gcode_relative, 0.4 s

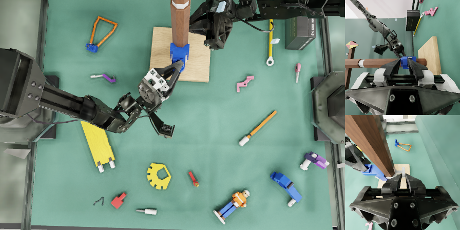R 211 -13 101, 6 83 -56, 100 -8 -1, 10. L 84 11 115, 67 -74 -2, -1 2 -100, 20. Camera -154 8 795, 17 3 -98, 1 -100 -3

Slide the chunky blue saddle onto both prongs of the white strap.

T1 G91 G1 X-0.3 Y0.0 Z-0.6 A0.0 B0.0 C0.5 S25.6
T2 G91 G1 X-1.7 Y-0.8 Z0.1 A0.0 B0.0 C0.0 S6.4
